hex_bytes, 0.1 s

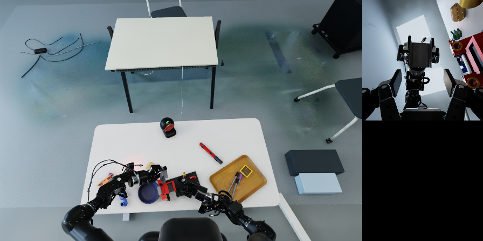R -40 1134 246, -92 -5 39, -19 92 -33, 70. L -118 1138 312, 82 43 36, 29 -88 38, 52. Camera 1292, -2 87 49, 100 2 0

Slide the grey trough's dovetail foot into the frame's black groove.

8017F7824801803813341800800800800800800DE1
